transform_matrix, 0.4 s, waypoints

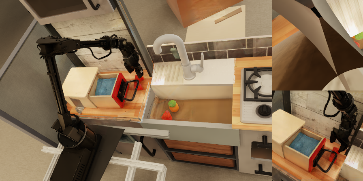R 329 -85 191, -5 2 -100, -48 -88 1, 50. Camera -187 -506 838, 49 45 -75, 27 -89 -36
matrix: 0.878 -0.476 -0.054 0.329 -0.475 -0.880 0.018 -0.085 -0.056 0.009 -0.998 0.191; gripper: 0.050

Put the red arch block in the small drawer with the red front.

matrix: 0.876 -0.475 -0.081 0.324 -0.475 -0.880 0.026 -0.084 -0.084 0.016 -0.996 0.162; gripper: 0.047
